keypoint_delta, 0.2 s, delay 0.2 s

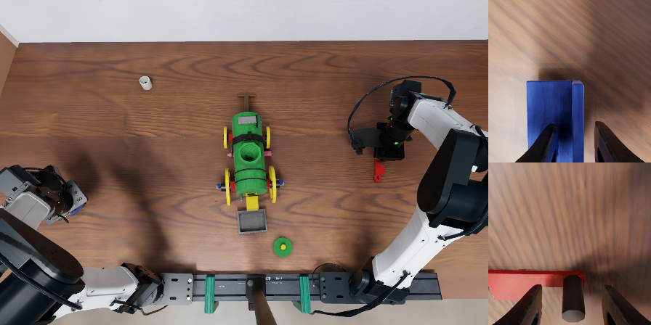R 389 770 301, 12 99 -5, 15 3 99, 36. L -463 759 166, -22 93 29, 80 0 60, 24. Camera 794, 0 94 34, 100 0 0

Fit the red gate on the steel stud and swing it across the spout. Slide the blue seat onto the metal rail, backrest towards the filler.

R500500500505502535495500464 L500500500479498488517498517
